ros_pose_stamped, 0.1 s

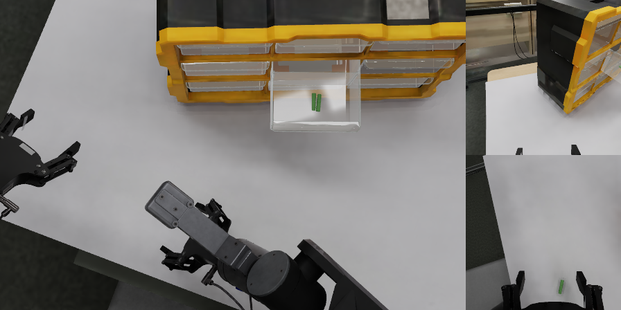R 206 112 82, 11 55 -82, 95 -32 -8, 70. L 258 317 183, 78 -24 -58, -28 -96 1, 69. Camera 166 27 1127, 16 6 -99, 34 -94 0
right_pose: {position: {x: 0.2058, y: 0.1124, z: 0.0816}, orientation: {x: -0.782, y: -0.548, z: -0.215, w: 0.204}}
right_gripper: {position: 0.0704}
left_pose: {position: {x: 0.2581, y: 0.3174, z: 0.1833}, orientation: {x: 0.881, y: -0.124, z: 0.451, w: 0.071}}
left_gripper: {position: 0.0691}

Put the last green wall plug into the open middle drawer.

right_pose: {position: {x: 0.2114, y: 0.0842, z: 0.0564}, orientation: {x: -0.765, y: -0.598, z: -0.182, w: 0.152}}
left_pose: {position: {x: 0.2582, y: 0.3173, z: 0.1834}, orientation: {x: 0.881, y: -0.125, z: 0.451, w: 0.072}}
left_gripper: {position: 0.0704}
